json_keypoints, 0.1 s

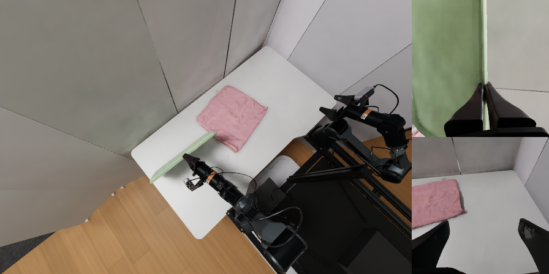R 110 -317 267, 85 -5 -52, -8 -100 -2, 100. L 353 345 253, 96 16 -21, 21 0 98, 6. Camera 199 369 977, 22 -19 -96, -65 -76 0
{"right": {"points": [7.3, -310.8, 329.2, 114.2, -257.4, 268.4, 105.1, -376.8, 265.5]}, "left": {"points": [236.9, 324.9, 277.9, 355.4, 344.6, 265.5, 349.9, 344.6, 240.2]}}

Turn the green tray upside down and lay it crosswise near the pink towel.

{"left": {"points": [237.5, 325.2, 279.8, 355.7, 346.0, 270.1, 352.4, 346.1, 250.3]}}
